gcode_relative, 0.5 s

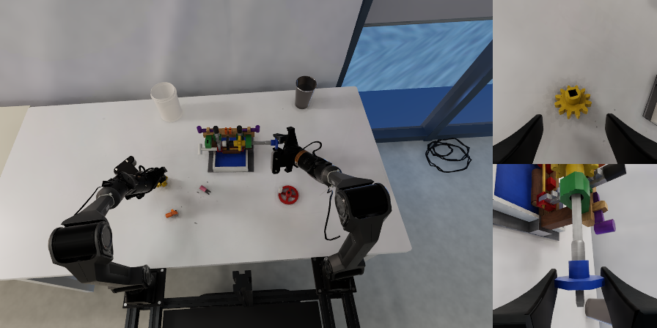R 428 -156 136, 77 47 -44, 51 -3 86, 46. L 331 286 75, 46 -13 -88, 42 -84 34, 69. Camera -124 -39 979, 49 0 -87, -5 -100 -3

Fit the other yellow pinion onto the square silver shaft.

T1 G91 G1 X0.0 Y0.0 Z0.0 A0.0 B0.0 C0.0 S0.0
T2 G91 G1 X0.0 Y0.1 Z-0.5 A0.0 B0.0 C0.0 S69.8
